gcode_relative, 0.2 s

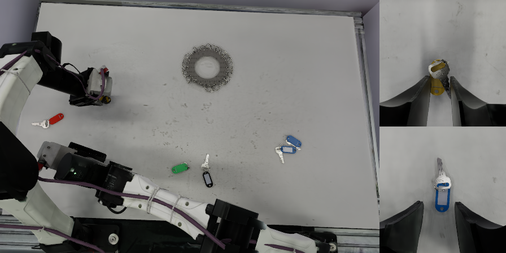R 200 320 46, 23 72 -65, 95 -30 0, 40. L 398 289 60, -1 -61 -79, -100 0 1, 27. Camera 158 17 767, 22 0 -97, 4 -100 1

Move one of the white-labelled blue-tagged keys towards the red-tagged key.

T1 G91 G1 X6.7 Y-26.8 Z9.2 A-0.4 B0.5 C-2.5 S41.6
T2 G91 G1 X0.0 Y0.0 Z0.0 A0.0 B0.0 C0.0 S0.0
